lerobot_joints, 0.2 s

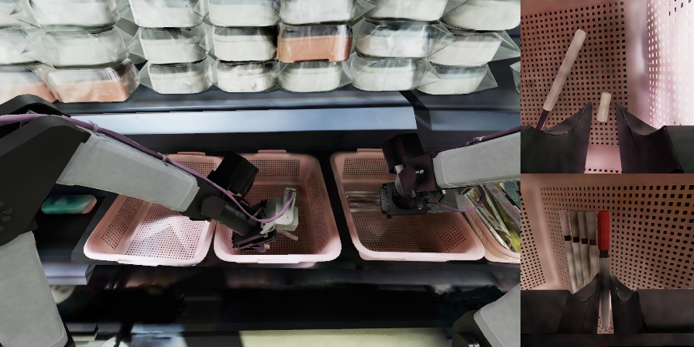R joints 6 91 43 -15 25 98, 350 -316 32, 45 -38 -81, -86 4 -50, 10. L joints -43 105 54 -5 26 47, 260 -1 14, 7 -66 -75, -98 8 -16, 26. Camera -94 5 532, 76 0 -65, -1 -100 -1
{"right_j1.pos": 5.6, "right_j2.pos": 90.8, "right_j3.pos": 42.7, "right_j4.pos": -14.7, "right_j5.pos": 25.0, "right_j6.pos": 97.7, "right_grip.pos": 12, "left_j1.pos": -43.1, "left_j2.pos": 105.1, "left_j3.pos": 54.0, "left_j4.pos": -4.9, "left_j5.pos": 25.6, "left_j6.pos": 46.8, "left_grip.pos": 30}

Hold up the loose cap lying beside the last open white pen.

{"right_j1.pos": 5.4, "right_j2.pos": 94.3, "right_j3.pos": 41.7, "right_j4.pos": -11.5, "right_j5.pos": 25.2, "right_j6.pos": 97.3, "right_grip.pos": 0, "left_j1.pos": -42.6, "left_j2.pos": 106.8, "left_j3.pos": 54.4, "left_j4.pos": -4.3, "left_j5.pos": 26.8, "left_j6.pos": 47.2, "left_grip.pos": 29}
